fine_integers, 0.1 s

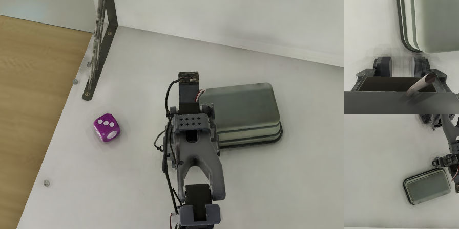R 163 44 15, 8 -1 -100, 26 -97 3, 29. Camera -202 -15 852, 47 12 -88, 24 -97 -1
16333,4419,1521,30950,4067,1237,2883

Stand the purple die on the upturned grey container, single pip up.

16336,4467,2646,31177,2470,1452,3012
